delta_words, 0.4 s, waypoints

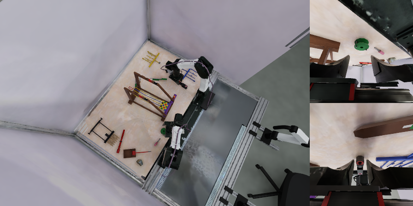R 234 1278 581, 12 99 -10, 65 0 76, 41. L 87 1236 128, -22 98 0, 1 0 -100, 72. Camera 1298, 1 96 28, 100 -1 0

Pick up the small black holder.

R left 1 down 7 away 1 tipaway 0 open 1 L right 1 away 1 tipaway 0 close 1
